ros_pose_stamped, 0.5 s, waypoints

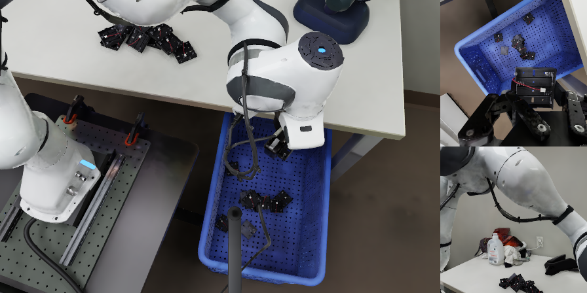R 185 -530 111, -1 0 -100, 93 -38 -1, 58. Camera -152 -481 831, 37 12 -92, 30 -95 0
pose: {position: {x: 0.1853, y: -0.5300, z: 0.1114}, orientation: {x: -0.830, y: -0.558, z: 0.003, w: 0.001}}
gripper: {position: 0.0583}

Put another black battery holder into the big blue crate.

pose: {position: {x: 0.1841, y: -0.5295, z: 0.1144}, orientation: {x: -0.830, y: -0.558, z: 0.003, w: 0.001}}
gripper: {position: 0.0779}
